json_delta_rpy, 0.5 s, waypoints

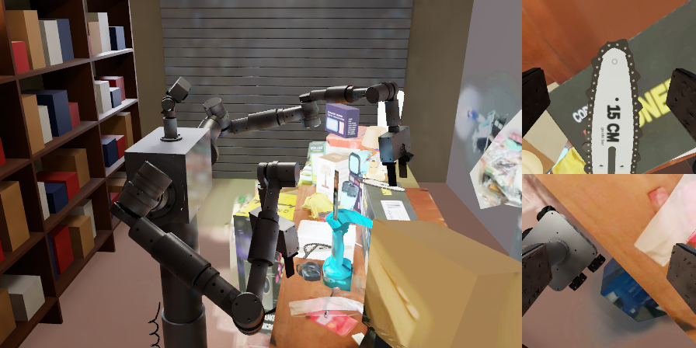R 385 -202 110, 14 14 -98, 71 -70 0, 78. L 747 151 259, 17 -5 -98, -52 -86 -5, 78. Base. Head 12 42. Camera 473 -1289 781, -12 93 -34, 99 13 0

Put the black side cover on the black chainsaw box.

{"right": {"position": {"x": 0.1, "y": -0.1, "z": -0.1}}, "left": {"position": {"x": -120.5, "y": -105.8, "z": -14.5}, "rotation": {"roll": -2.3, "pitch": -2.6, "yaw": -6.0}}, "head": {"pan": -0.1, "tilt": -0.1}}
